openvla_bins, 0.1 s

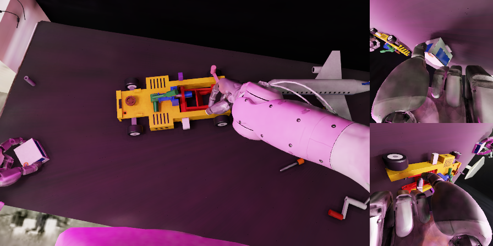R 67 -44 778, -44 41 80, -39 71 -58, 4, tips -41 -90 193, -41 -100 192, -26 -78 97, -6 -81 91, 13 -87 80. L -436 96 787, 42 -2 91, -67 -68 30, 63, tips -57 63 195, -59 140 196, -28 80 95, -8 83 91, 11 89 80. Camera 802, 0 -30 -95

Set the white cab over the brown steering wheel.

128 129 131 128 128 128 11 128 128 128 128 128 128 128 128 128 128 128 128 128 128 128 132 123 124 128 130 129 55 128 128 128 128 128 128 128 128 128 128 128 128 128 128 128
